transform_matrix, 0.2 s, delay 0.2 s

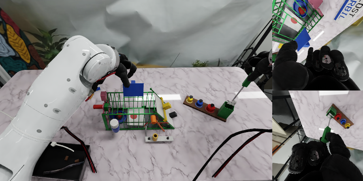R 577 -445 261, 8 16 -98, -86 51 1, 16, tips 3 -134 193, -3 -166 192, 4 -124 128, 12 -119 122, 28 -129 114. L 576 39 233, -11 -22 -97, 99 -7 -10, 44, tips -34 129 188, -33 181 187, -11 135 117, 3 131 110, 8 131 91. Camera 160 -9 615, 69 1 -73, 2 -100 1
right matrix: -0.506 -0.859 0.082 0.577 -0.844 0.513 0.156 -0.445 -0.176 0.010 -0.984 0.261; gripper: 0.016; thumb: 0.003 -0.134 0.193; index: -0.003 -0.166 0.192; middle: 0.004 -0.124 0.128; ring: 0.012 -0.119 0.122; little: 0.028 -0.129 0.114
left matrix: 0.047 0.993 -0.109 0.576 0.973 -0.070 -0.221 0.039 -0.227 -0.096 -0.969 0.233; gripper: 0.044; thumb: -0.034 0.129 0.188; index: -0.033 0.181 0.187; middle: -0.011 0.135 0.117; ring: 0.003 0.131 0.110; little: 0.008 0.131 0.091

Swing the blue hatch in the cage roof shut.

right matrix: -0.510 -0.855 0.090 0.575 -0.841 0.518 0.156 -0.447 -0.180 0.004 -0.984 0.250; gripper: 0.000; thumb: 0.003 -0.135 0.193; index: -0.003 -0.167 0.192
left matrix: -0.096 0.989 -0.108 0.599 0.935 0.052 -0.351 0.024 -0.342 -0.135 -0.930 0.193; gripper: 0.050; thumb: -0.037 0.127 0.189; index: -0.035 0.183 0.188
